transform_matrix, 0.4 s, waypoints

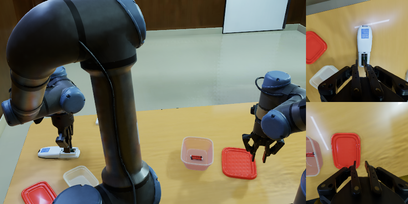R 279 -281 57, 0 0 -100, -31 -95 0, 32. L 445 386 46, 0 0 -100, 98 -18 0, 20. Camera -482 200 775, 85 -12 -51, -14 -99 0
right matrix: 0.950 -0.311 0.000 0.279 -0.311 -0.950 0.004 -0.281 -0.001 -0.004 -1.000 0.057; gripper: 0.032
left matrix: 0.181 0.983 -0.002 0.445 0.983 -0.181 0.001 0.386 0.001 -0.002 -1.000 0.046; gripper: 0.020

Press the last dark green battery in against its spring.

right matrix: 0.950 -0.312 0.000 0.279 -0.312 -0.950 0.004 -0.281 -0.001 -0.004 -1.000 0.057
left matrix: 0.181 0.984 0.000 0.441 0.984 -0.181 0.001 0.387 0.001 -0.001 -1.000 0.036; gripper: 0.021
